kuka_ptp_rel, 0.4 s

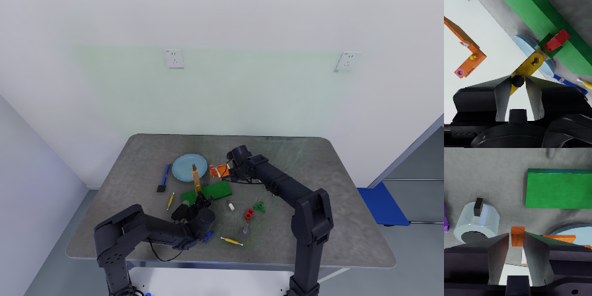R joints 27 113 92 -41 6 3, 440 -95 144, 45 19 -87, -38 92 0, 16. L joints -55 105 40 41 -59 -70, 348 68 109, 96 11 -25, -26 65 -72, 16. Camera -75 -39 849, 70 1 -71, 2 -100 0

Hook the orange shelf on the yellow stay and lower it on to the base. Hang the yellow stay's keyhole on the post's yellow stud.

R: GRIP(0.0)
L: PTP_REL {A1 0.01, A2 0.31, A3 0.18, A4 0.40, A5 -0.40, A6 0.33}
L: GRIP(0.0)
